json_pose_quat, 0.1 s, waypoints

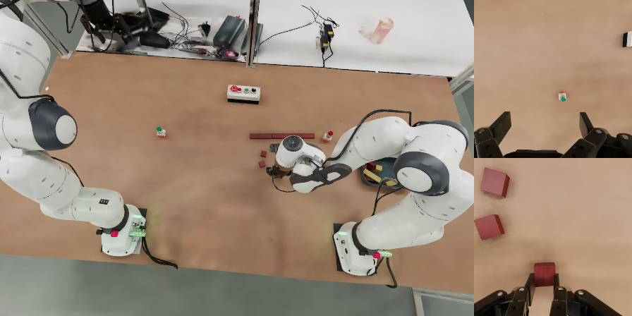R 265 -177 31, -1 -3 -100, 10 -99 3, 27. L 584 515 483, 0 -8 -100, -3 -100 8, 88. Camera -141 14 1178, 39 1 -92, 8 -100 2
{"right": {"position": [0.265, -0.177, 0.031], "rotation": [0.014, 0.999, 0.050, -0.003], "gripper": 0.027}, "left": {"position": [0.584, 0.515, 0.483], "rotation": [0.039, 0.999, -0.015, -0.001], "gripper": 0.088}}

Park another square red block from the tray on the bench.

{"right": {"position": [0.268, -0.164, 0.023], "rotation": [0.000, 0.999, 0.045, -0.002], "gripper": 0.000}}
